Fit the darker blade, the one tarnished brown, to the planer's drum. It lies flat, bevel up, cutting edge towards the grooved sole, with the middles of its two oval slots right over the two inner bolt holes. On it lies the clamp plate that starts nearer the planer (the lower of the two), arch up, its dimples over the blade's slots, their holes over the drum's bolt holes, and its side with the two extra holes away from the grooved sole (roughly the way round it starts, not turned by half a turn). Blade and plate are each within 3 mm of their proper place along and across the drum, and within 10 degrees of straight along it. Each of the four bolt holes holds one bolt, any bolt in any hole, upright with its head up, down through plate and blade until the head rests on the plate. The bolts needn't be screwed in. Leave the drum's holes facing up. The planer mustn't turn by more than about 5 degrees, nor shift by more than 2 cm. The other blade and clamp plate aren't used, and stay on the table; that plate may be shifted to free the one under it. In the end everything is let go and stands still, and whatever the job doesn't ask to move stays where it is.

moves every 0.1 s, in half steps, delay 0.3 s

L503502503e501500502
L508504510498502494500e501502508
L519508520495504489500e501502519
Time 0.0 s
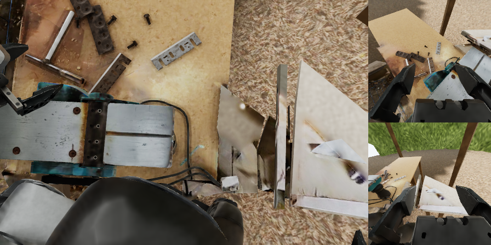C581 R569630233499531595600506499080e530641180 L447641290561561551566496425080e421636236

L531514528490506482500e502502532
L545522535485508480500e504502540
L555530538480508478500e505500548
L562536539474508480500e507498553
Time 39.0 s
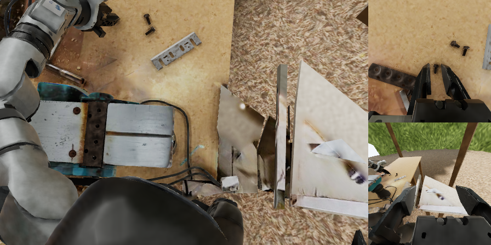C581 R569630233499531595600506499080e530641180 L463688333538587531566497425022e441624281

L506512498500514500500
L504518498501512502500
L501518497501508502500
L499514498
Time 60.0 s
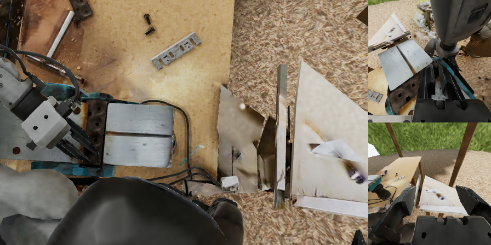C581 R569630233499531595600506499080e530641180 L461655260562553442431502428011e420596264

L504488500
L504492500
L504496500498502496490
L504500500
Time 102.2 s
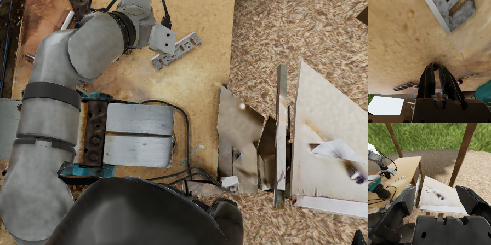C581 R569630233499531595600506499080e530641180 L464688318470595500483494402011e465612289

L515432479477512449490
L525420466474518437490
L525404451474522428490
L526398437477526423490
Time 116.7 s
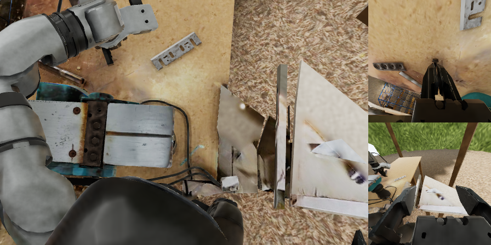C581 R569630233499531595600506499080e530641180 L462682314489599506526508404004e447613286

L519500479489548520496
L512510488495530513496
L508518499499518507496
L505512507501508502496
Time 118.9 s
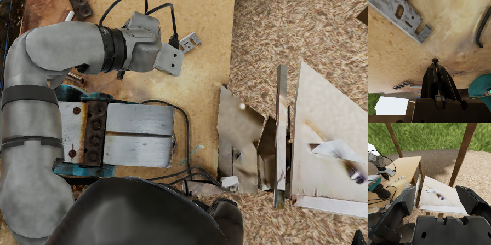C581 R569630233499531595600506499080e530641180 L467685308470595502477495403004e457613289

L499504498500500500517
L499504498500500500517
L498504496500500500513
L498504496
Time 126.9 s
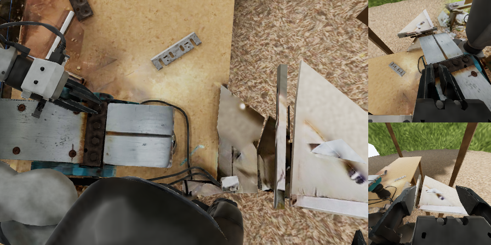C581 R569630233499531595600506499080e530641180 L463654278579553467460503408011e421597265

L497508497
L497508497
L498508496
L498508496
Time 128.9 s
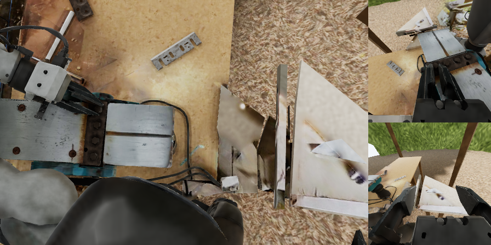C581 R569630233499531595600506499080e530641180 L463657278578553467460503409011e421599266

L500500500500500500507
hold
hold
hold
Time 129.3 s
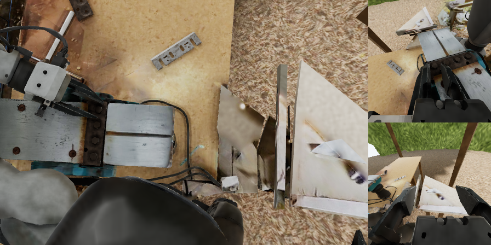C581 R569630233499531595600506499080e530641180 L462657278578553467460502408021e421598266

L494484502
L491468504
L475456513502498499507
L466454518501498497507
L454458524499498498512
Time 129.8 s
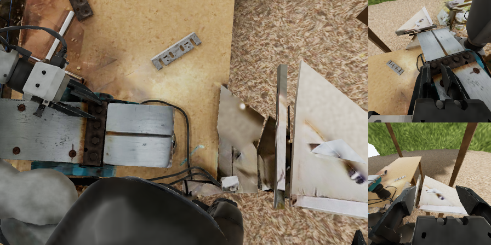C581 R569630233499531595600506499080e530641180 L461656278577554467459502409021e421598266

L447456529501498497509
L454464526503496497509
L464470524504496498505
L480482515
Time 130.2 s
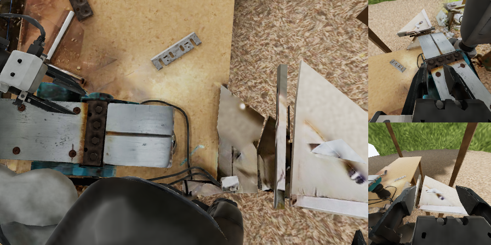C581 R569630233499531595600506499080e530641180 L455649280577554465459501409032e420595263

L489490511
L497494508
L499496507
L499496507
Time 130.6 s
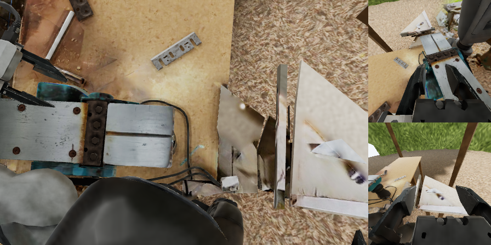C581 R569630233499531595600506499080e530641180 L450645282577553466459501409039e420595263

L499496507
L500496504
hold
hold
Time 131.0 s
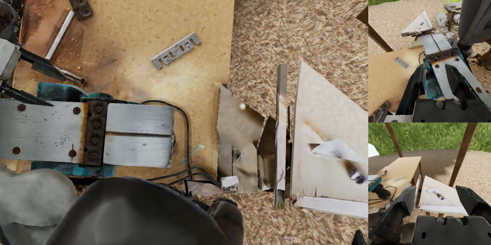C581 R569630233499531595600506499080e530641180 L449645283578553466459501409039e420595263

hold
hold
hold
hold
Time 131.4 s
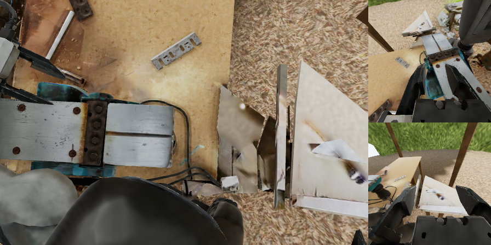C581 R569630233499531595600506499080e530641180 L449644283578553467460502408039e420595263

hold
hold
hold
hold
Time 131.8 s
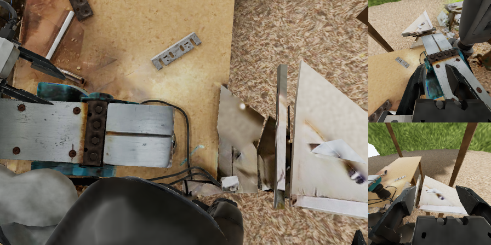C581 R569630233499531595600506499080e530641180 L449644283578553467460502408039e420595263

hold
hold
hold
hold
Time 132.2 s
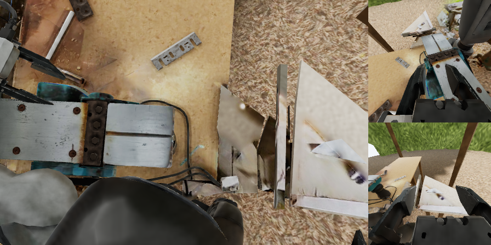C581 R569630233499531595600506499080e530641180 L449644283578553467460502408039e420595263

done
